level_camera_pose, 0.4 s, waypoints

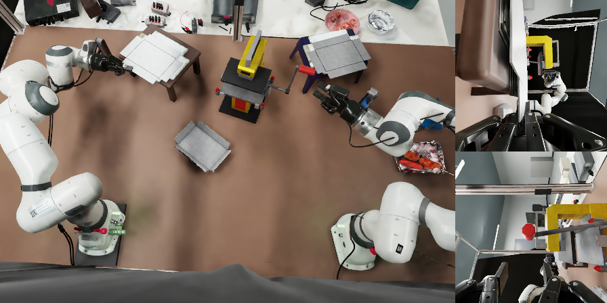R 343 915 578, -76 0 65, 0 100 0, 51. L -417 1120 805, 98 0 -22, 0 -100 0, 6. Camera 1286, 2 94 35, 100 -2 0
R586729394424500565500600500051 L396780451598500478500400500006

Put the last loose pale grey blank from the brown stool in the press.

R586729394424500565500600500052 L396780451598500479500400500000
